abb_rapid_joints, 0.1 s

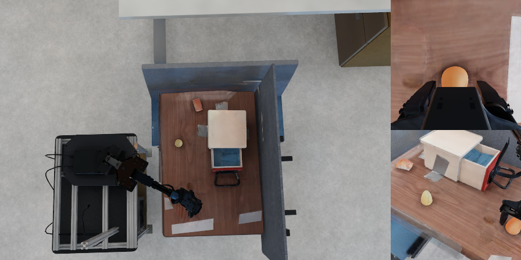R joints -29 24 16 3 49 -32, 291 -158 27, -2 2 -100, 3 -100 -2, 50. Camera 313 -104 1475, 0 16 -99, 100 0 0
MoveAbsJ [-29.3,24.1,16.3,2.7,49.0,-32.2], vmax, fine, tool0;
g_MoveTo 50.4;

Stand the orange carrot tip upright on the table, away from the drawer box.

MoveAbsJ [-29.2,17.2,15.8,2.4,54.6,-32.0], vmax, fine, tool0;
g_MoveTo 50.6;
